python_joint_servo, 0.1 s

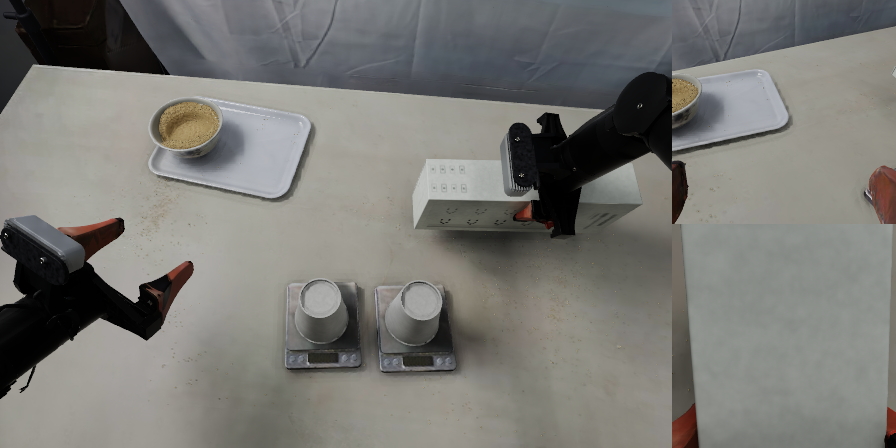R joints 4 117 -91 18 59 -100, 442 -209 119, 19 25 -95, 97 9 22, 62. L joints 22 59 -13 82 -45 -54, 267 248 184, 84 -38 -38, -42 -91 -2, 94. Camera 61 7 642, 50 6 -86, 12 -99 0
right.servo_j([0.068, 2.034, -1.588, 0.308, 1.032, -1.752])
right.gripper.move(0.062)
left.servo_j([0.378, 1.036, -0.222, 1.425, -0.780, -0.948])
left.gripper.move(0.094)

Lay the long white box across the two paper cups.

right.servo_j([0.137, 1.819, -1.236, 0.449, 0.690, -1.812])
right.gripper.move(0.045)
